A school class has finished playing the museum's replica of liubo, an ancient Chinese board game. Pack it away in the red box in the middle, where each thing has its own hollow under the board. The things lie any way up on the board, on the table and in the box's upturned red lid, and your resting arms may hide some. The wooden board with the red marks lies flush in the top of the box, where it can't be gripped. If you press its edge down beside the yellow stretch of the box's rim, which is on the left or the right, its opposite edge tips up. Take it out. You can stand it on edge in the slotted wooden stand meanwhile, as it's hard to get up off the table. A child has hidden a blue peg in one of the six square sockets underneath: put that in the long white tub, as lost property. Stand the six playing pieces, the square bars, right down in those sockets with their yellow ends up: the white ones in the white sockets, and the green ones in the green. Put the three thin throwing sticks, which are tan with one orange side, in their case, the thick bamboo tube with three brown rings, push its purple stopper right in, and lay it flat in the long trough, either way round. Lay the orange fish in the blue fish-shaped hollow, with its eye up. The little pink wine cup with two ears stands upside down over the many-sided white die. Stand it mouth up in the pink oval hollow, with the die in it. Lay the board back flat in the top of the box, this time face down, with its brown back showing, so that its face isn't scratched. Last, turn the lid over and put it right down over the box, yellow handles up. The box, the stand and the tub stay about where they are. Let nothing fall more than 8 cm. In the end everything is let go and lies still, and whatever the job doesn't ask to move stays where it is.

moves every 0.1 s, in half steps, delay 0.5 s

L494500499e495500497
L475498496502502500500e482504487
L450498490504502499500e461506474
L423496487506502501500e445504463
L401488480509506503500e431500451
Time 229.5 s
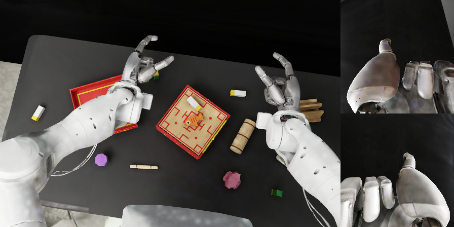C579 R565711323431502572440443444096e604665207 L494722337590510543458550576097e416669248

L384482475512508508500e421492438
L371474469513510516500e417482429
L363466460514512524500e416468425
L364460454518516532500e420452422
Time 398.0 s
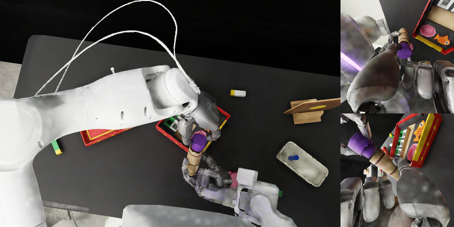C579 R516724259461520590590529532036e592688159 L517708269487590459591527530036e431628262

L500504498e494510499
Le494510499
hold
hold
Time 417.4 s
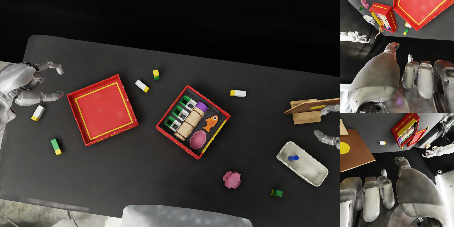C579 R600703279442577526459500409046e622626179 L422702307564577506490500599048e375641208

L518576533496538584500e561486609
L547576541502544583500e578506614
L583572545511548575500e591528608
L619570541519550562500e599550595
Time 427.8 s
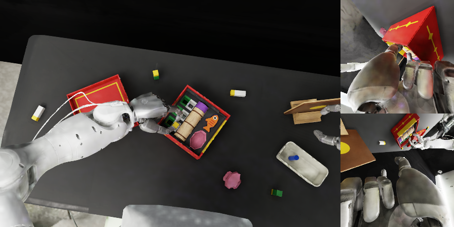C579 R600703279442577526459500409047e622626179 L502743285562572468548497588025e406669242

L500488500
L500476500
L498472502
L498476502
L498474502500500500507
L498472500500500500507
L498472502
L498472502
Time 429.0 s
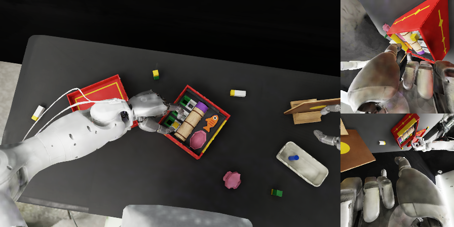C579 R600703279442577526459500409047e622626179 L502734285562572468549497587031e403666242

hold
L498504513500496502500e502500502
L495518543502484510500e512502508
L491532581501468518500e523506516
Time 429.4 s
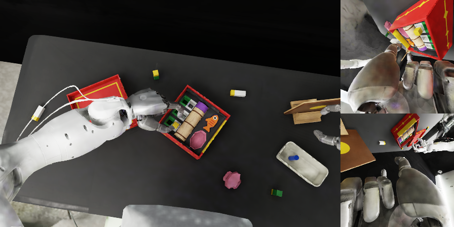C579 R600703279442577526459500409047e622626179 L502730285562572468549497587032e401664242

L482540609502458524500e532508521
L470540623503450528500e539508524
L460536624503446530500e541506526
L454528613503448528500e542504523
L455520595502454524500e538504520
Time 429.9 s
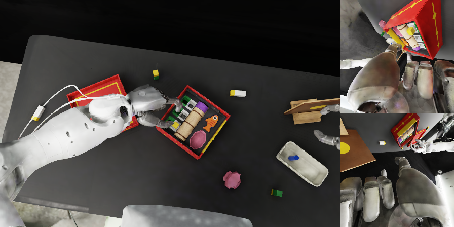C579 R600703279442577526459500409047e622626179 L501733292561575474540499591032e403664243

L463512569501464518500e531502515
L478506538500478510500e518500509
L492502514501492504500e507500503
hold
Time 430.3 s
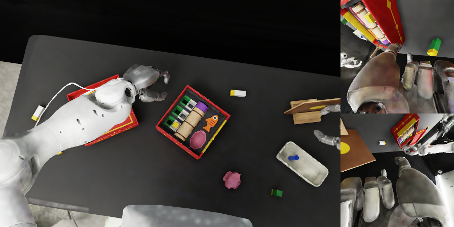C579 R600703279442577526459500409047e622626179 L491742320546589499499502600032e411665248

hold
hold
hold
L500508500500498500500
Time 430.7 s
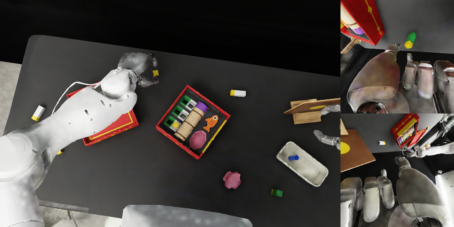C579 R600703279442577526459500409047e622626179 L486744330538592507481500598032e416666250

L498516502500494500500
L498518502500494500500
L500514502
L500512502
L502512500
L502512498
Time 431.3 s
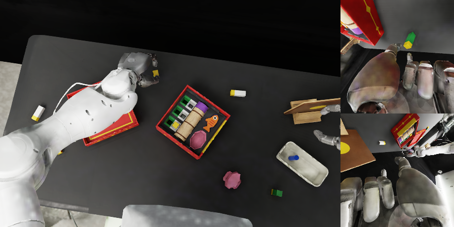C579 R600703279442577526459500409047e622626179 L486745330537592508480500598032e416666250

L502512500
L500508500
L502506500
L500506500
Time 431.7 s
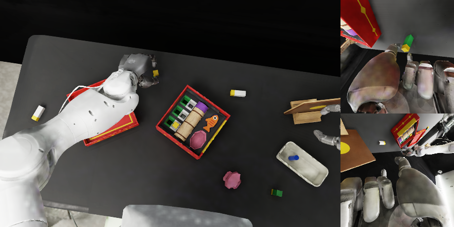C579 R600703279442577526459500409047e622626179 L485748331537592509478500597032e418668250

L502504500
L500502500500498500467
L502500500500498500467
L500500500500500500488
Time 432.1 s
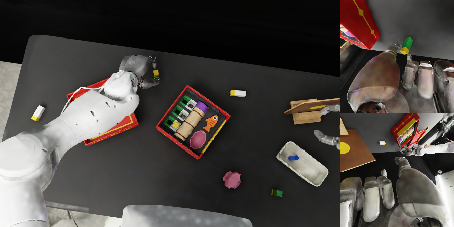C579 R600703279442577526459500409047e622626179 L486750331537592509478500597032e419669250

L500500500500500498488
L500500500500500498488
L500488498
L500476498
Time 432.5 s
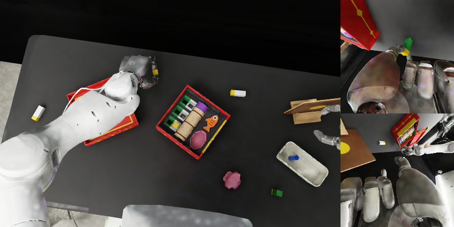C579 R600703279442577526459499409047e622626179 L486751331537592509477499597015e420669250

L498476502
L498488502
hold
hold
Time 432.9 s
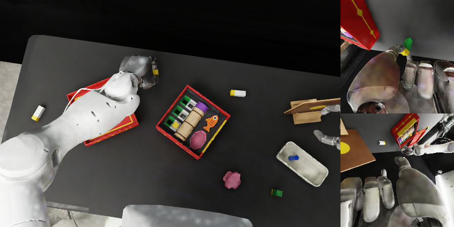C579 R600703279442577526459499409047e622626179 L486750330538592509477500597015e419669250

hold
L515486493502512500490e497492505
L552452469506540499490e488470510
L582420431510570498490e474446515
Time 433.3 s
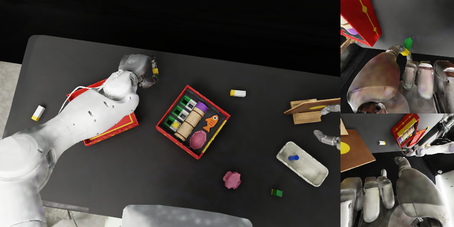C579 R600703279442577526459499409047e622626179 L486747330538592509477500597015e417667250

L581408393510586500490e466430514
L559418368507586503490e465428508
L529438373503572504490e468440501
L508464415498546502490e479462497
L501486467498516502490e492484499
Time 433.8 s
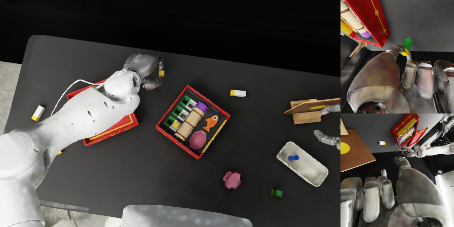C579 R600703279442577526459499409047e622626179 L494741325540592503498497600015e415663251

L499498494
hold
hold
hold
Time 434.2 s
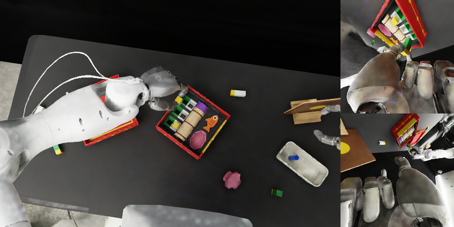C579 R600703279442577526459499409047e622626179 L504726299535592484552495585015e409651253

L500512500
L500524500
L502528498500498498490
L502528500
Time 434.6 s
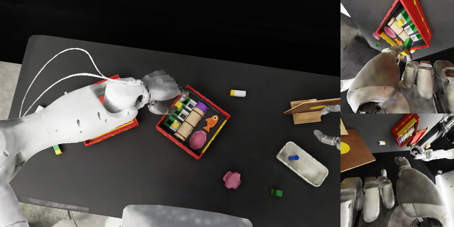C579 R600703279442577526459499409047e622626179 L504725297534593483556495583015e408649253

L500522500
L502522498500498500490
L502524498
L500524498
L500522500498498500490
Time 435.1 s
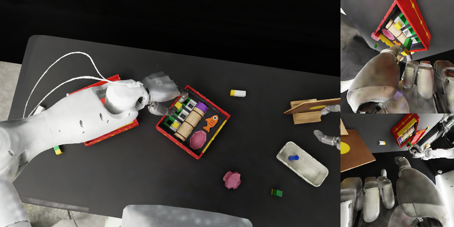C579 R600703279442577526459499409047e622626179 L504729297534592483554495584015e409651253

L502520498
L502516498
L502516500
L502514500
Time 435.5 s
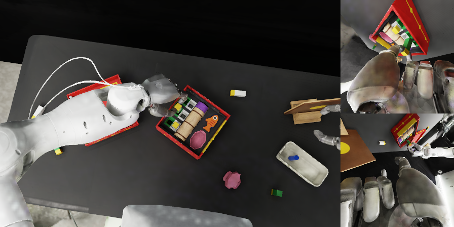C579 R600703279442577526459499409047e622626179 L504734297535592484553495584015e411654253

L502510498
L502510498
L502510498
L500510498
